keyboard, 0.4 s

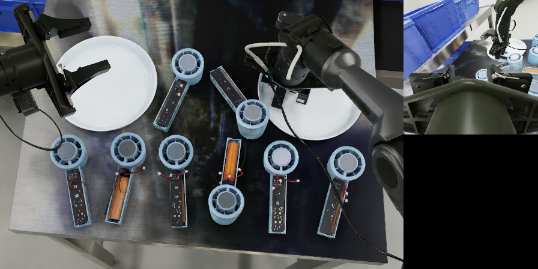R 163 841 418, 3 99 17, -95 -3 31, 30. L -155 628 369, 81 30 50, 42 29 -86, 54. Camera 859, 1 94 35, 100 -1 0

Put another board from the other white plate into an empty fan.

R> f1 s1 x30 L> r1
